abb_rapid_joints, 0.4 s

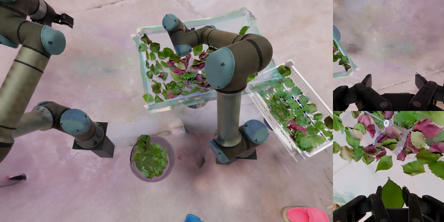R joints 118 -64 99 -146 -122 14, 604 -99 527, 51 -33 -80, -4 91 -40, 46. L joints 73 -128 112 -103 -81 -15, 368 476 799, 48 2 -88, -1 100 1, 88. Camera -315 -11 1466, 41 1 -91, 5 -100 1
T_ROB_R: MoveAbsJ [118.1,-64.1,98.8,-145.6,-122.3,14.0], vmax, fine, tool0;
T_ROB_R: g_MoveTo 45.5;
T_ROB_L: MoveAbsJ [72.7,-127.5,112.5,-103.0,-81.4,-15.0], vmax, fine, tool0;
T_ROB_L: g_MoveTo 87.6;

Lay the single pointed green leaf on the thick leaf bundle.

T_ROB_R: MoveAbsJ [105.0,-68.5,95.1,-132.2,-118.3,8.0], vmax, fine, tool0;
T_ROB_R: g_MoveTo 45.3;
